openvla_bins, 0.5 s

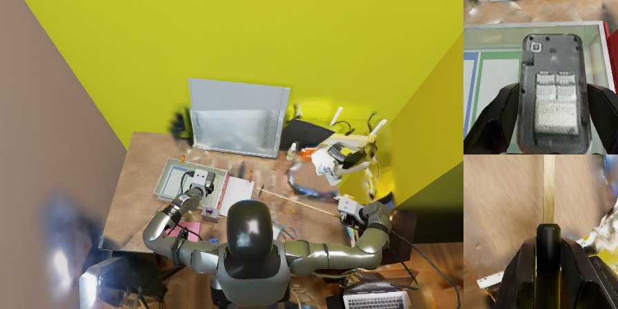R 431 246 1054, -29 35 89, 41 -79 45, 18. L -109 122 1158, 21 -24 95, 96 23 -16, 56. Camera 1156, -2 -50 -87

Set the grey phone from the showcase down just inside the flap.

128 128 128 128 128 128 0 147 127 115 128 126 124 48
